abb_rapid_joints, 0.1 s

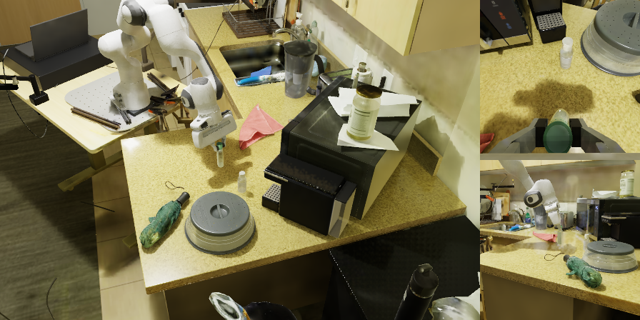R joints -5 33 -1 -117 7 171 39, 655 -66 131, 35 -1 -94, -10 -99 -2, 23. Camera 1673 -1083 1240, -51 58 -64, 75 67 0
MoveAbsJ [-4.7,33.0,-0.6,-117.2,7.0,170.6,39.1], vmax, fine, tool0;
g_MoveTo 23.0;

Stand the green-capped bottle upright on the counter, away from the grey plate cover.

MoveAbsJ [-1.1,26.3,-0.8,-127.3,5.8,173.5,39.3], vmax, fine, tool0;
g_MoveTo 20.6;
